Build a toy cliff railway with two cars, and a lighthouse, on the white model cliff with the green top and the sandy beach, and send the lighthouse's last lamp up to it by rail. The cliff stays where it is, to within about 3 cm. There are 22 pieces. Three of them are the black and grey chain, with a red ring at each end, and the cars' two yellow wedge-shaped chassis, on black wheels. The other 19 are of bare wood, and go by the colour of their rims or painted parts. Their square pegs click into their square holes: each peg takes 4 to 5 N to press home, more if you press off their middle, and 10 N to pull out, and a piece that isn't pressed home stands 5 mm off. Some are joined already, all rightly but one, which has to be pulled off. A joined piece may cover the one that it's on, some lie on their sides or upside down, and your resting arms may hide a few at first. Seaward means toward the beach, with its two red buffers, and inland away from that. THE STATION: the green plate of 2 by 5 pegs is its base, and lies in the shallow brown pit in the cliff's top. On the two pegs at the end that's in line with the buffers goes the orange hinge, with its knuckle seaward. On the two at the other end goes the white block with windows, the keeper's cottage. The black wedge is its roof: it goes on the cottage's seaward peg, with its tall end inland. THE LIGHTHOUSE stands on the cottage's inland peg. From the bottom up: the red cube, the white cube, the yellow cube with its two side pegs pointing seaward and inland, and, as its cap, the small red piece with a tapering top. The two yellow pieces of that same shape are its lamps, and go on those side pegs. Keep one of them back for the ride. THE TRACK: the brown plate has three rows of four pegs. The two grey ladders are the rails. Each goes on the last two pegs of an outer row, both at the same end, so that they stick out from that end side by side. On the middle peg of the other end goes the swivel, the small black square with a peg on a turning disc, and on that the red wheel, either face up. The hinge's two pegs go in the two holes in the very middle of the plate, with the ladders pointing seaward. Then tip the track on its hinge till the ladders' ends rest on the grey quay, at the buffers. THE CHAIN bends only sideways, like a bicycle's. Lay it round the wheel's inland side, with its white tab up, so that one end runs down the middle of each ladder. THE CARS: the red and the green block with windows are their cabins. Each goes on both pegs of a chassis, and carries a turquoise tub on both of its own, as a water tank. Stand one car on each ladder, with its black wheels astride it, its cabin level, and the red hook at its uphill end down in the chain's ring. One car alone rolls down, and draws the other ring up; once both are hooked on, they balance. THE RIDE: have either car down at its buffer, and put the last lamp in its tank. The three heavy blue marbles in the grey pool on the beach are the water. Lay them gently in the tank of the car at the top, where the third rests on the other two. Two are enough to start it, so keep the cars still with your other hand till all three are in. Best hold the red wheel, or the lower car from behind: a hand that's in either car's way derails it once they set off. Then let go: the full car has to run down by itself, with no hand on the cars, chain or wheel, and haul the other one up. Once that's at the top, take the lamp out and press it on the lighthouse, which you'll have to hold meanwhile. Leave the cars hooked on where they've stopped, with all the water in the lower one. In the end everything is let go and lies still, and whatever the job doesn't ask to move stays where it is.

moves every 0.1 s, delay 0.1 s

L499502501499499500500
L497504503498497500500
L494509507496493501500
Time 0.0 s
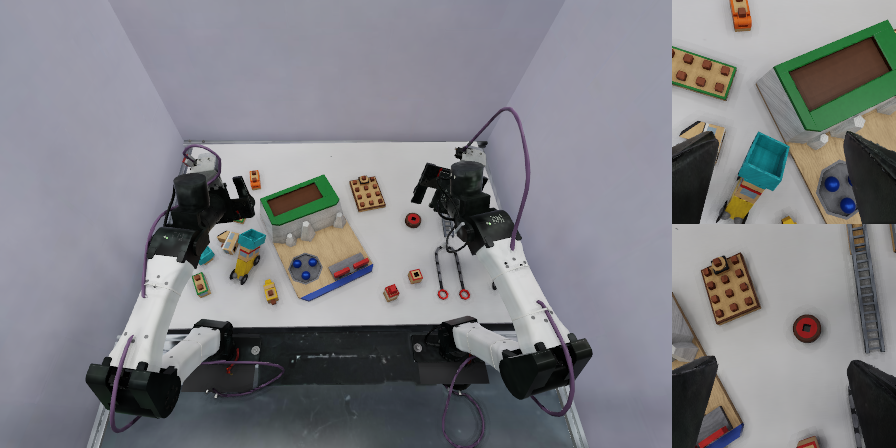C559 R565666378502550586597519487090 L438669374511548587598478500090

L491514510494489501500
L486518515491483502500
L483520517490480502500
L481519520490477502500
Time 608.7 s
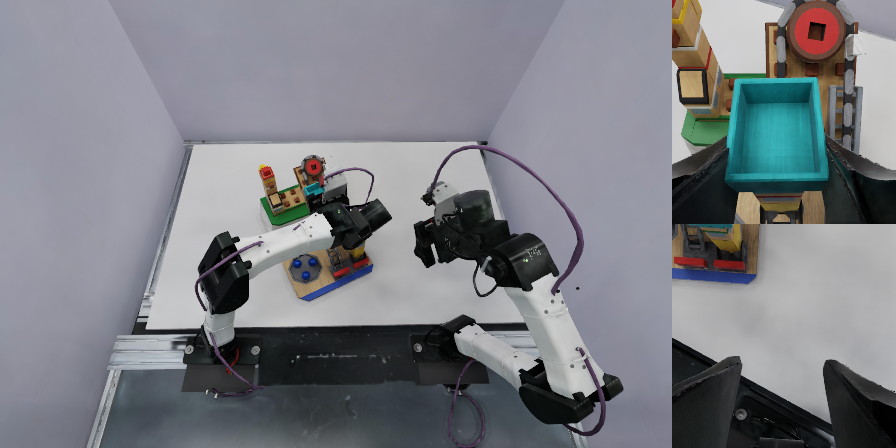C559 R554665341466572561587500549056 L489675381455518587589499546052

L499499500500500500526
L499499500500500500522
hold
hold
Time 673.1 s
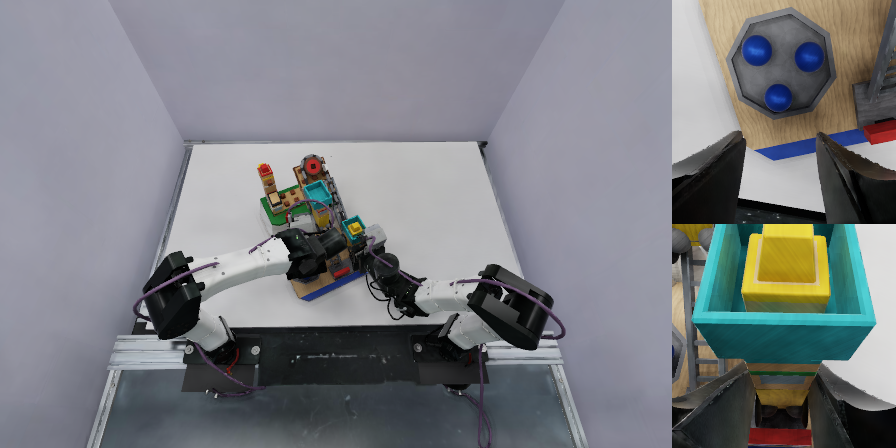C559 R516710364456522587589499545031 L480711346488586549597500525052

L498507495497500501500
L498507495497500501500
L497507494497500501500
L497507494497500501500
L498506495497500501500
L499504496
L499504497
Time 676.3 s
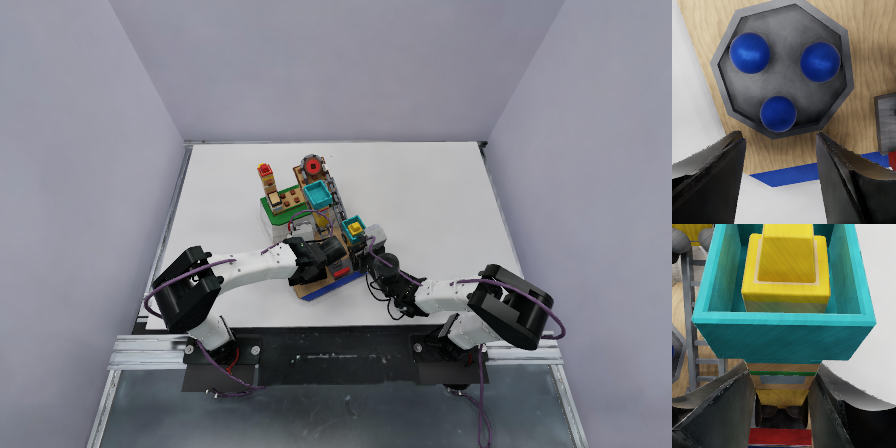C559 R516710364456522587589499545031 L480723346487588546597501525052

L499507505
L500507506
L500506505
L499506505
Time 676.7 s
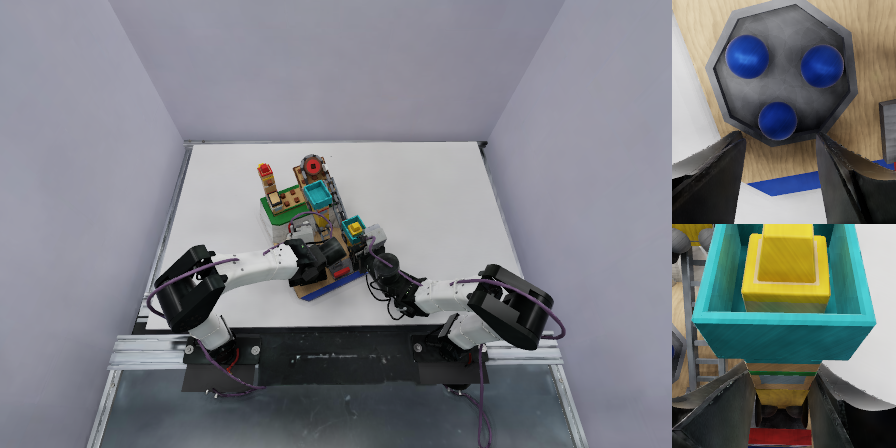C559 R516710364456522587589499545031 L480726346487588546597501525052

L499504504
L499502505
L499501504
L499501504
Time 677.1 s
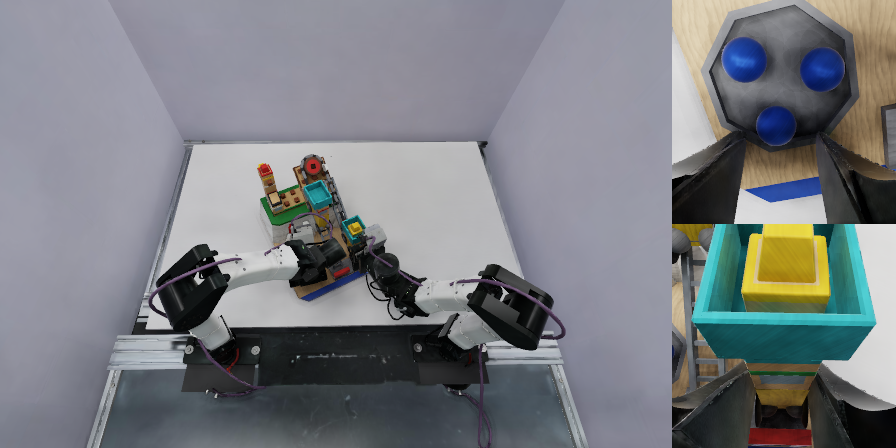C559 R516710364456522587589499545031 L480727346487588546597501525052

L498501503
L498501503
L498501503
L498500503
L498500503
L498500503
L498500502
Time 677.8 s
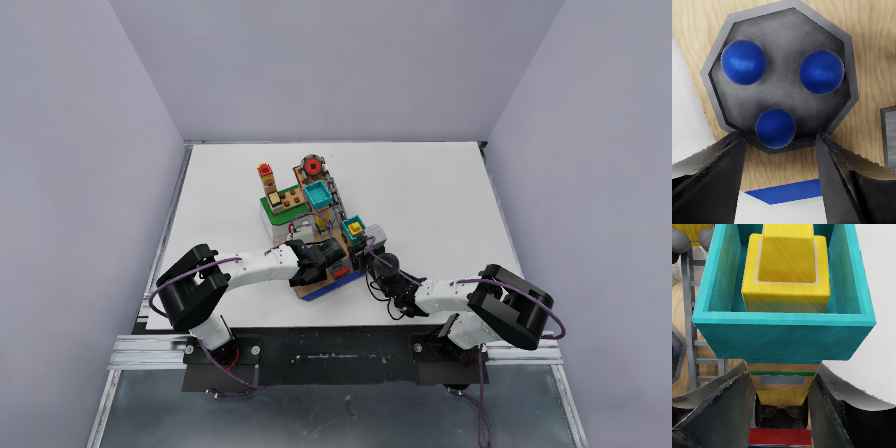C559 R516710364456522587589499545031 L480727346487588547597501525052

L499500502
L499500502
L499500502
L499500502
L499500502
L499500502
L499500502
L499500502
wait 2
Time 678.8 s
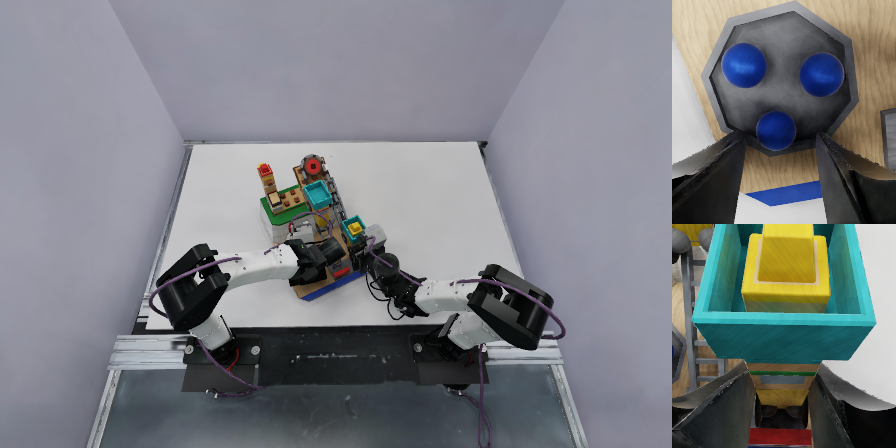C559 R516710364456522587589499545031 L480727347487588547597501524052

hold
hold
L499500500500500500462
L500500500500499500462
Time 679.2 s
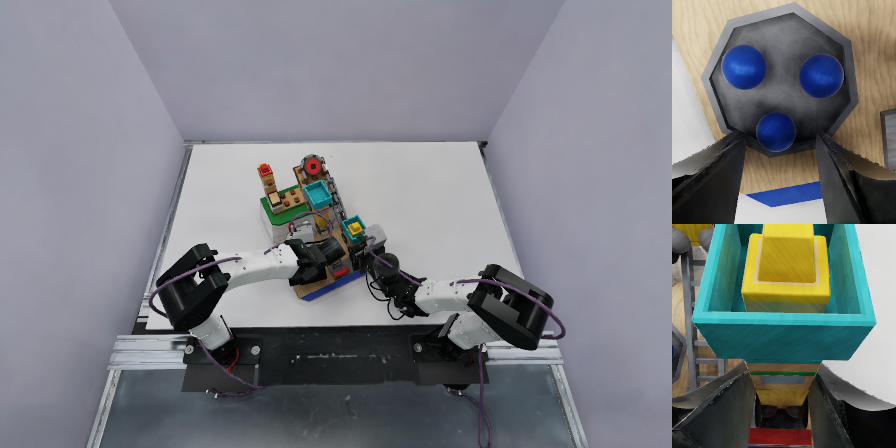C559 R516710364456522587589499545031 L480727347487587547597501524052

L500500500500499500472
L500500500500499500487
L500500500500500500487
L500500500500500500487
L500497500
L500494500
L500485500
L500476500
L499461500501500500490
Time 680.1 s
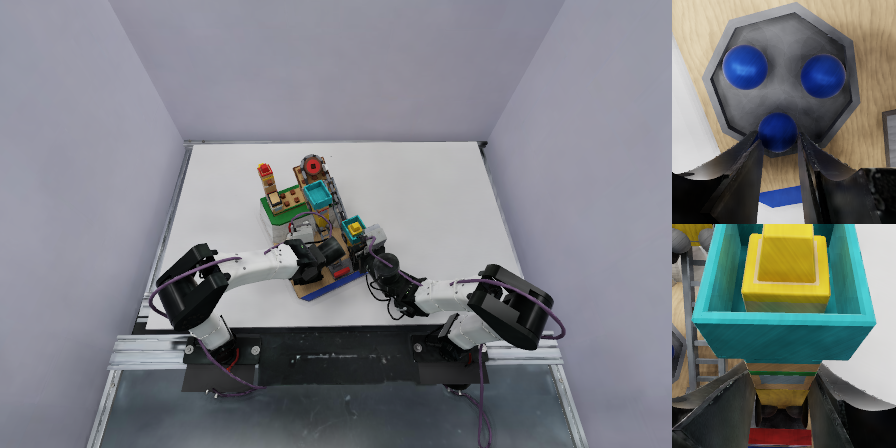C559 R516710364456522587589499545031 L480727347487588547597501524027

L501446502503500498490
L499432504506500496490
L493424503508501495490
L485420502509501495490
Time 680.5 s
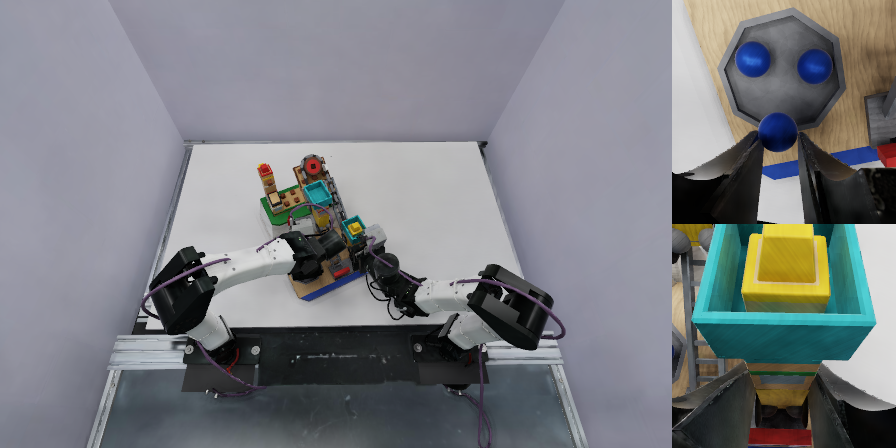C559 R516710364456522587589499545031 L480716347488587547597500524027

L479417501511501496490
L477415502512501496490
L475415502513502497490
L474415503513502497490
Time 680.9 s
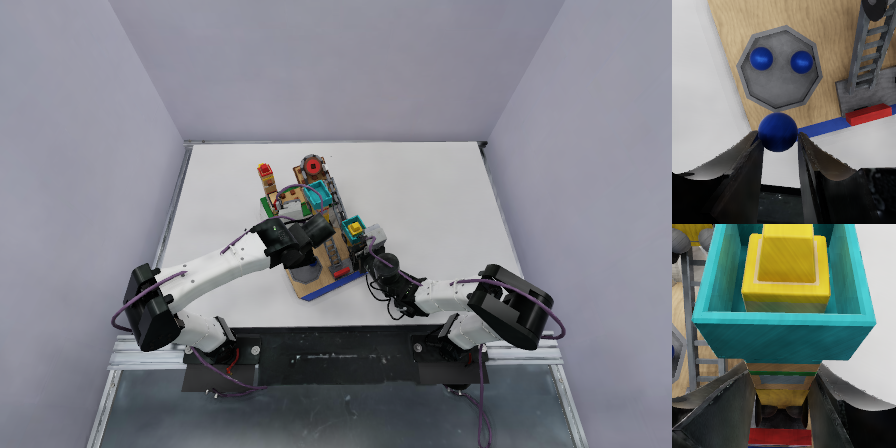C559 R516710364456522587589499545031 L478694348496584554597491521027

L473417503513501498490
L473418502513501498490
L473421501513501497490
L475428502512502498490
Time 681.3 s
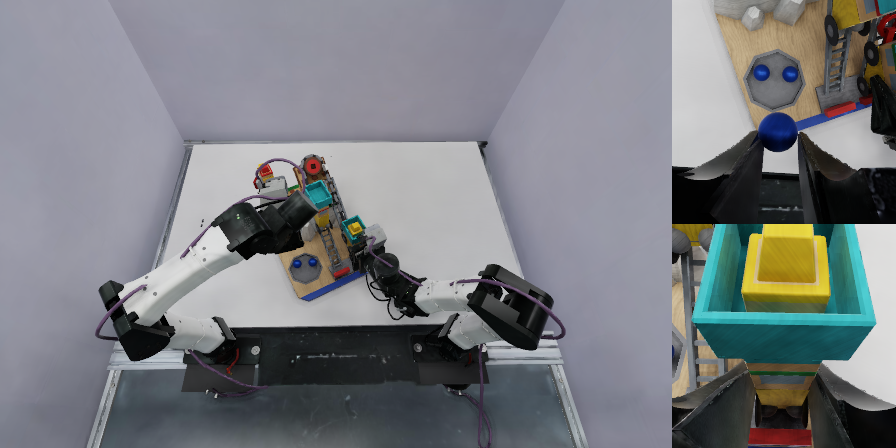C559 R516710364456522587589499545031 L473671349502578563597483518027

L477433504512503498490
L488449513510506501490
L499463521508510504490
L513484530504513507490
